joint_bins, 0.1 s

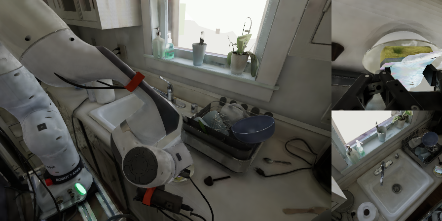R joints -4 -8 -58 -151 50 137 -126, 297 -317 65, 57 25 -78, -41 91 -1, 53. Camera 2 -584 589, 57 61 -55, 72 -69 -1

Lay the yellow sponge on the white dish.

128 128 128 128 128 128 128 221
